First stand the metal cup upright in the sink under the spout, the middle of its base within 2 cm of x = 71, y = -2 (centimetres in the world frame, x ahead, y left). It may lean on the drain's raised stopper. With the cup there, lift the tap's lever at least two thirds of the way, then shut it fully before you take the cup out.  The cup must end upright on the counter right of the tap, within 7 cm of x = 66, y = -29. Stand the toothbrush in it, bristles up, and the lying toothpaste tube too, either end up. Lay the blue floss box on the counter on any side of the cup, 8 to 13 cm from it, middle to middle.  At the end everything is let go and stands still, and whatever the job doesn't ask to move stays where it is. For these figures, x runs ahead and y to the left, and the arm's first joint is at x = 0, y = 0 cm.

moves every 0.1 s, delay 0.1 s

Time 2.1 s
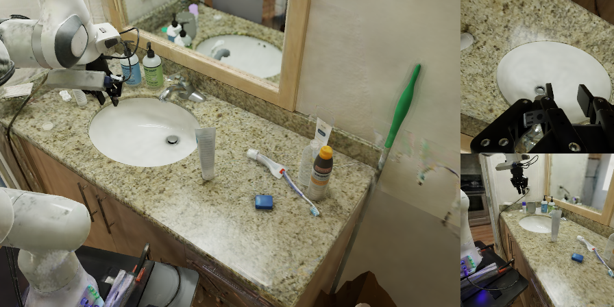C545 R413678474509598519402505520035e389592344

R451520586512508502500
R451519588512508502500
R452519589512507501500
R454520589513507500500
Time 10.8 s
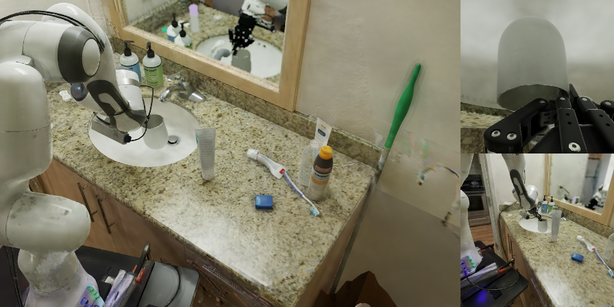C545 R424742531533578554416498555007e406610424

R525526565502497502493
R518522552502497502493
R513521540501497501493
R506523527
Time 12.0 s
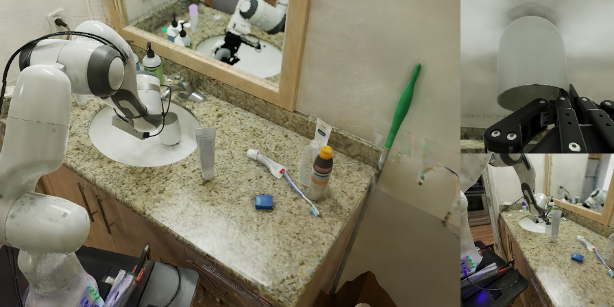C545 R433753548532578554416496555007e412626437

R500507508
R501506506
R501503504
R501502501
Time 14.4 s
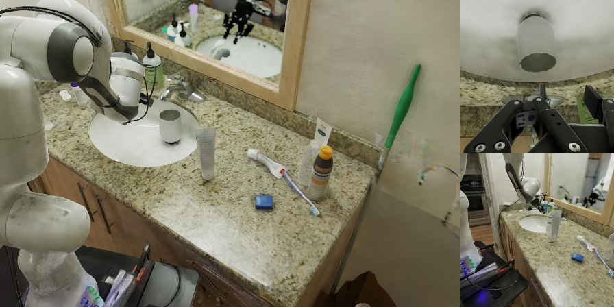C545 R425722534529579555416494554050e406602415

R522463502494498498500
R521462502494498498500
R521462503493499498500
R522463505493499498500
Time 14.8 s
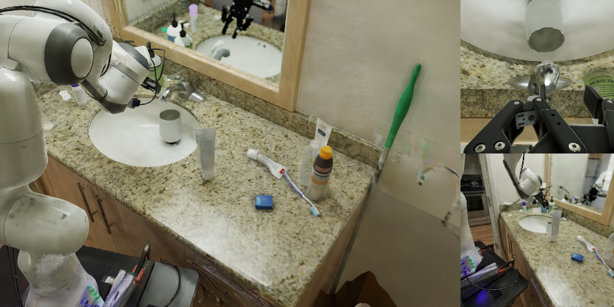C545 R432712537529580552416496554050e407600411

R522473511494498498500
R523484517494498498500
R522505522495498499500
R521523528496499500500
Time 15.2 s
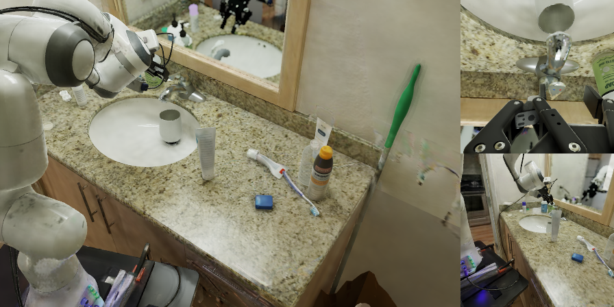C545 R440703541530581550416498554050e409600410

R516534529496499500500
R513537528497499500500
R509525520497498500500
R505512513
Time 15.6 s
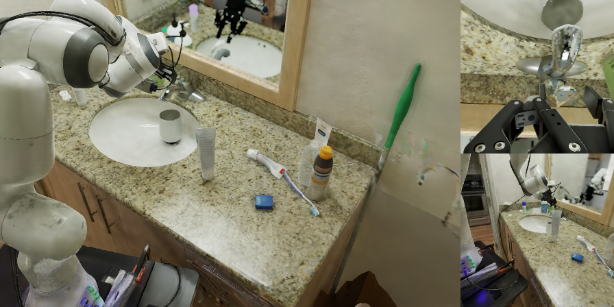C545 R444711547530583548416499554050e412605417

R502502508
R501497504
R500497502
R500498501
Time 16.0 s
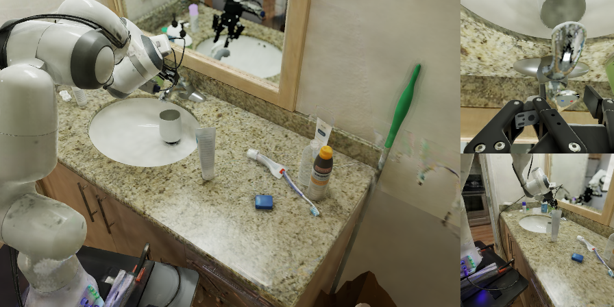C545 R445713550530583548416499554050e414607420

hold
hold
hold
hold
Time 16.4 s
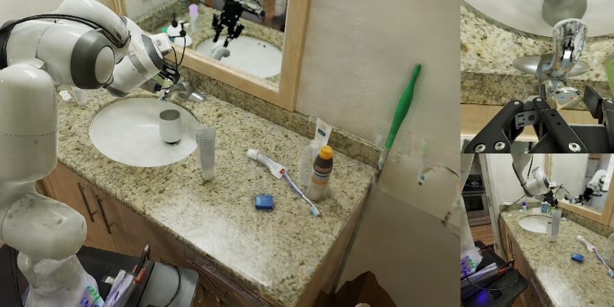C545 R446713550529583548415500552050e414607420

hold
hold
hold
hold
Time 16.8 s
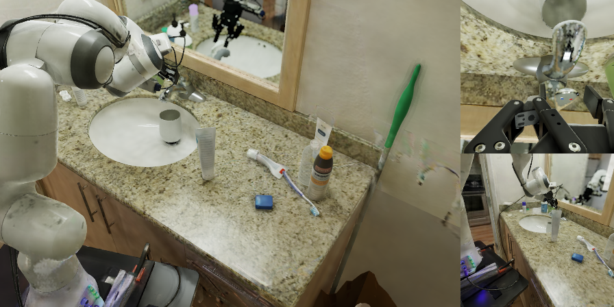C545 R445713550529583547415500552050e414607420

hold
hold
R500500500500500500460
R500500500500500500460
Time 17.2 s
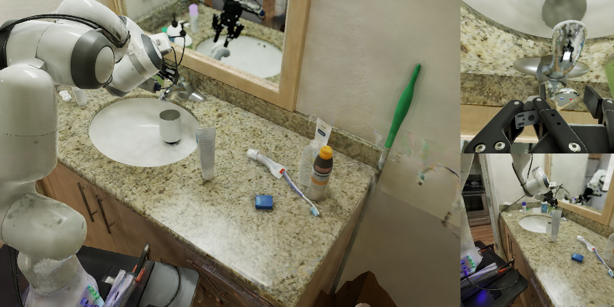C545 R445713550529583547415500552049e414607420

R500500500500500500460
R499500501500500500462
R499500500500500500471
R500500500500500500471
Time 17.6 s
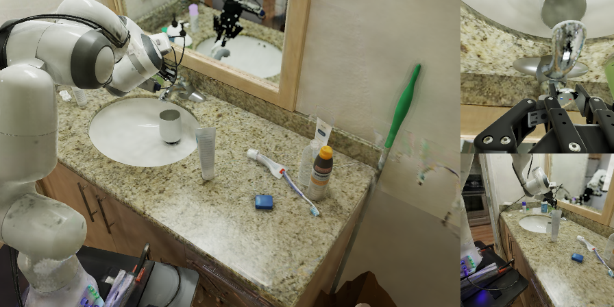C545 R445713550529583547415500552028e414607420

R504492506500500500471
R508483511
R514475519
R519468527
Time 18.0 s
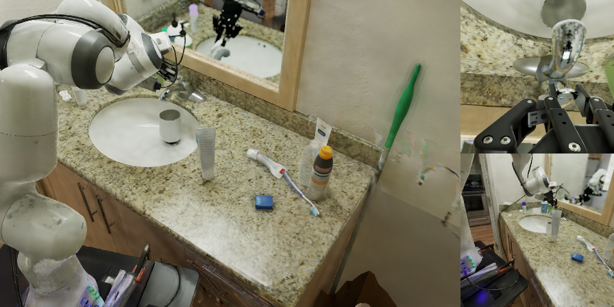C545 R445713550529584546415500553029e414608420

R523466532503500499490
R524468534504500498490
R523474532504500499490
R522479530504500499490
